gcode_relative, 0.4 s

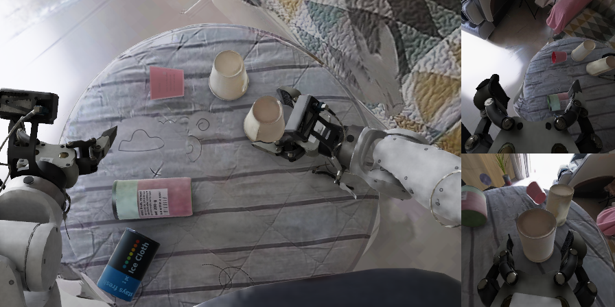R 489 -66 49, 49 84 -24, 86 -51 0, 102. L 454 236 224, 79 -14 -59, -18 -98 -2, 121. Camera 192 28 1028, 24 -2 -97, -10 -99 0

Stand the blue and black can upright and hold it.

T1 G91 G1 X-11.2 Y-14.2 Z37.1 A-4.3 B-2.4 C2.9 S102.8
T2 G91 G1 X-0.7 Y2.9 Z3.5 A1.7 B-1.8 C-7.6 S120.6
